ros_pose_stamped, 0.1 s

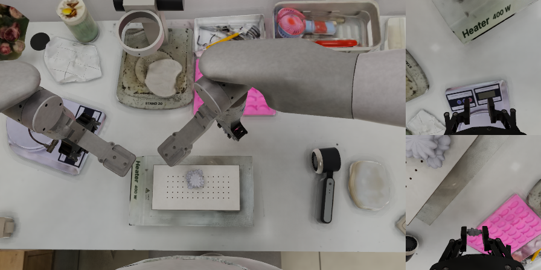R 345 -32 133, -1 -1 -100, 75 67 -2, 23. L 314 256 146, 0 -1 -100, -88 48 -1, 27. Camera 146 -9 878, 24 4 -97, 0 -100 -4
right_pose: {position: {x: 0.3451, y: -0.0317, z: 0.1331}, orientation: {x: -0.409, y: -0.913, z: 0.008, w: 0.002}}
right_gripper: {position: 0.0232}
left_pose: {position: {x: 0.3136, y: 0.2559, z: 0.1460}, orientation: {x: -0.510, y: 0.860, z: -0.003, w: 0.000}}
left_gripper: {position: 0.0270}

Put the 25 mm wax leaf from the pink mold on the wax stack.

right_pose: {position: {x: 0.3305, y: -0.0197, z: 0.1483}, orientation: {x: -0.404, y: -0.915, z: 0.004, w: 0.000}}
right_gripper: {position: 0.0166}
left_pose: {position: {x: 0.3185, y: 0.2763, z: 0.1391}, orientation: {x: -0.514, y: 0.858, z: -0.002, w: -0.001}}
left_gripper: {position: 0.0265}
